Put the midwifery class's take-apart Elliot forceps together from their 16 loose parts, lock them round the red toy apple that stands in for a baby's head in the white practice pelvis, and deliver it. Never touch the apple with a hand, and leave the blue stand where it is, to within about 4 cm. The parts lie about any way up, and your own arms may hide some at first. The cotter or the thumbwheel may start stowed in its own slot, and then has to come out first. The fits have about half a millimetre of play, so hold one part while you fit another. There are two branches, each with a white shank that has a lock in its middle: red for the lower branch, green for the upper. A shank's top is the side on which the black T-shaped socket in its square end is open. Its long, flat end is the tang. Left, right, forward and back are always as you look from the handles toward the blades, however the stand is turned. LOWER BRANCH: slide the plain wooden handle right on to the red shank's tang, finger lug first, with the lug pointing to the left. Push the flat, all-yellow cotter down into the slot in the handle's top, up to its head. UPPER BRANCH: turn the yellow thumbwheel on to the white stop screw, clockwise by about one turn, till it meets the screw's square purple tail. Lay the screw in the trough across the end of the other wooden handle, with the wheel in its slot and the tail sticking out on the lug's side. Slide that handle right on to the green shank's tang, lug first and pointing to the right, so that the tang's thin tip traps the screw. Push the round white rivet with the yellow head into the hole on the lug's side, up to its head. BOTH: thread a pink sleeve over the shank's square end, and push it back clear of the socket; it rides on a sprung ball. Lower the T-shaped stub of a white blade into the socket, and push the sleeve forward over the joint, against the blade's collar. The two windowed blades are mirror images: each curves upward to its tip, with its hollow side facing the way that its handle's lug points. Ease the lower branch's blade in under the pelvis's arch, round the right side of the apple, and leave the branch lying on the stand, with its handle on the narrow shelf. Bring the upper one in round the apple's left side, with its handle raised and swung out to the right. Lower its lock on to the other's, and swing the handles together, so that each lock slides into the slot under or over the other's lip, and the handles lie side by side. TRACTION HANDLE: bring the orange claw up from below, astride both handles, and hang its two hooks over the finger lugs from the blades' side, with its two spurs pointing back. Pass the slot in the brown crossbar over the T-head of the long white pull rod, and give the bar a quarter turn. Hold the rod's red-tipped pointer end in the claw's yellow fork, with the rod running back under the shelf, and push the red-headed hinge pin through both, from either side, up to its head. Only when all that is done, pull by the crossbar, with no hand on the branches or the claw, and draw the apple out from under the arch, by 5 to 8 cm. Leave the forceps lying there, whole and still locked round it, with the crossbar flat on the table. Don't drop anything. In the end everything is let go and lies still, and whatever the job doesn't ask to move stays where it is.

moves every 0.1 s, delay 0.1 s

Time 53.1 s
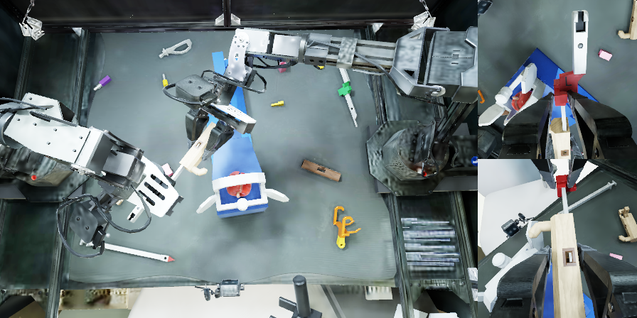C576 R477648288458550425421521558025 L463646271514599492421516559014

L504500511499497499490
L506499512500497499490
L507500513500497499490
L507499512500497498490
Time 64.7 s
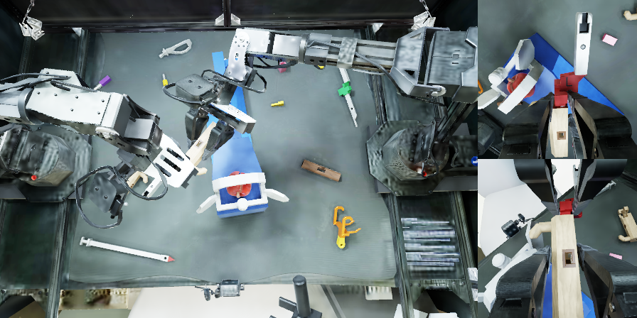C576 R476648287457550425421520558038 L470646281516598490422519559014

R501500502 L495499495
R501500504 L495499494
R501500504 L495499494
R503492509 L494499494
R505484515 L494499494
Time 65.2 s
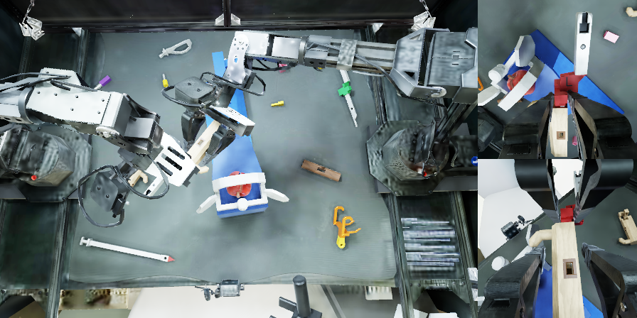C576 R476647286457550424421520558039 L470646281517598491421519559014

R507476520 L495498494
R508471525 L494499495
R499462528495508503505 L494499495
R489458529491515506505 L494499495
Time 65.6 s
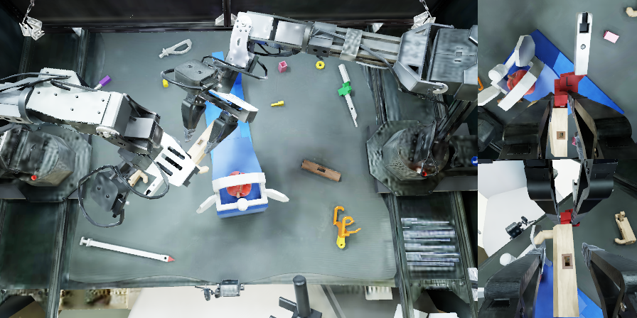C576 R477640291457549424421520558040 L470646281517598491421519559014

R479453535485523510500 L495498494
R473449540481528513500 L495498494
R475454548478531512500 L495499495
R478460554477532509500 L495498495
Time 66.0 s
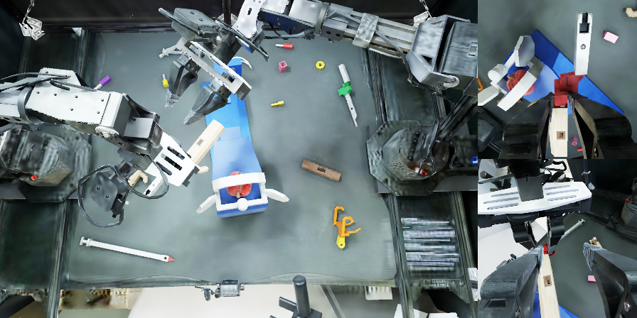C576 R467621303429524434438524575043 L470646281517598491421519559014

R485467560476532507500 L495499495
R489471564476532506500 L496499495
R496479568476532505500 L496499495
R501485571476532504500 L496498495
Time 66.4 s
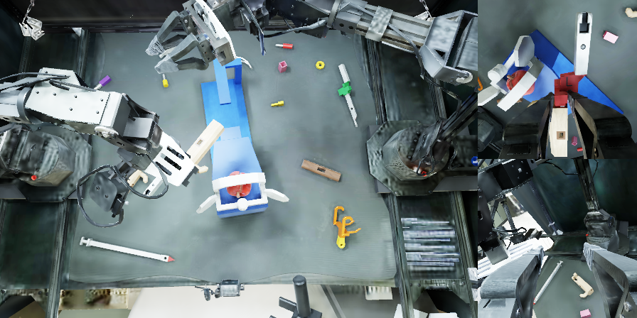C576 R461610321410504457462541583043 L470646281517598491421519559014

R508495573475532502500 L496499495
R513501574475532500500 L496499495
R520511574474532498500 L496499495
R525518571474531497500 L496499494
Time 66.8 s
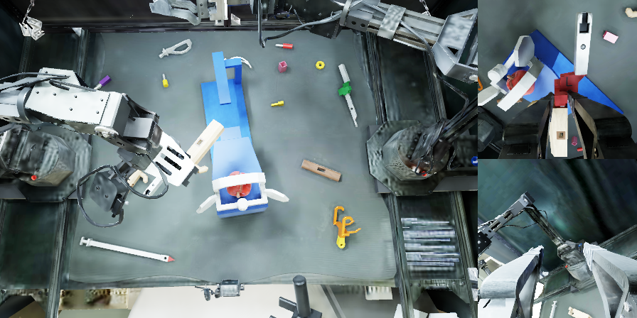C576 R462608348400495500497568573043 L470646281517598491421519559014

R530528566473529496500 L496498495
R535534563473529495500 L496499495
R540542556473528494500 L497500495
R543546550472527493500 L497499495
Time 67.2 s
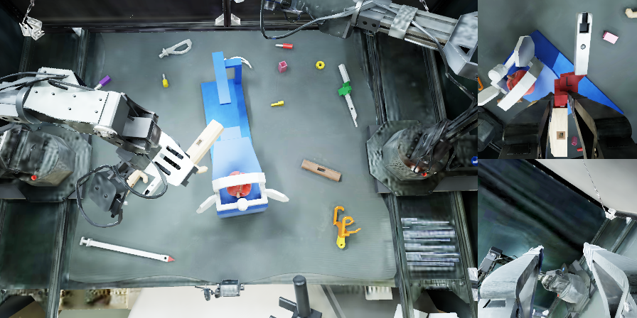C576 R472618370406507534522588543043 L469646281517598490421519559014

R546552540472525492500 L497499495
R548556534472524491500 L497499495
R549559524472523490500 L497499496
R550561517472521490500 L497500495
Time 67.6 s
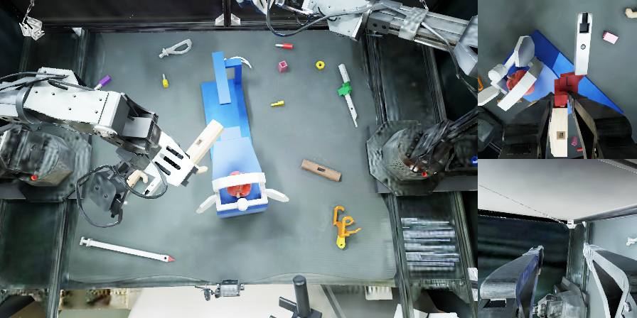C576 R486635382422532553538593501043 L469646281517598490421519559014

R551561506471520490500 L497500496
R551563499470519490500 L498499497
R550561489470517490500 L499499498
R550561483470516489500 L499499498
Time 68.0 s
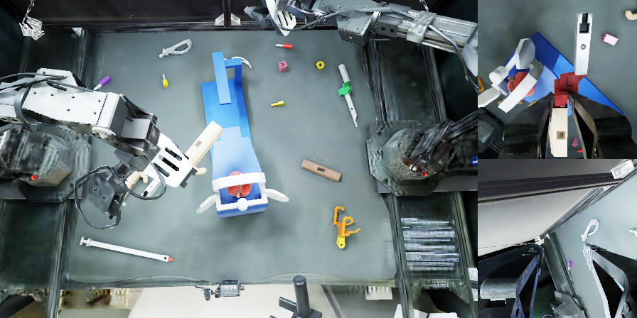C576 R500653382437557553543582463043 L469646281517598490421519559014

R547558474470515490500 L499499498
R547557469469514490500 L499500498
R544552460468513491500 L499499498
R542549455467513491500 L499499498
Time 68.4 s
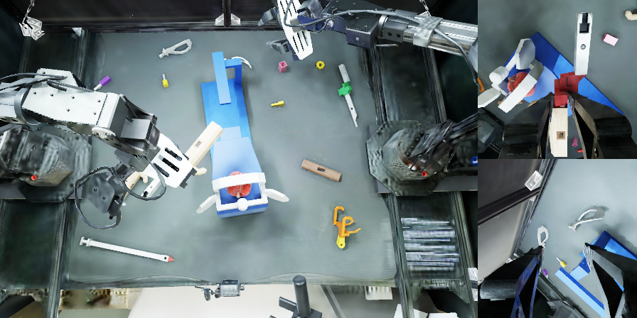C576 R516674370455583533541552425043 L469646280517598490421519559014

R538544449467512492500 L499499498
R536542445466511492500 L499499498
R531537448469509494500 L499499498
R526534452473508495500
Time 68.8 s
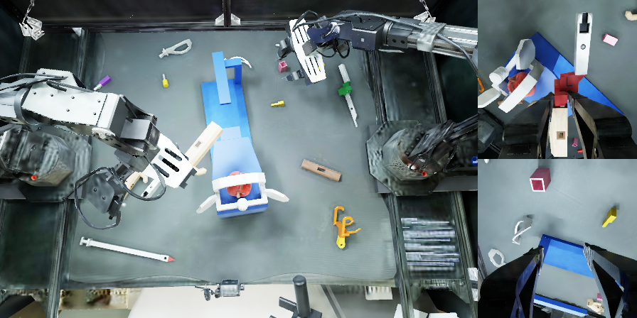C576 R527686352464593502534515407043 L469646280517598490422519559014

R517534468482506496500
R510536481490503496500
R508528492495502496500
R508518496498501496500
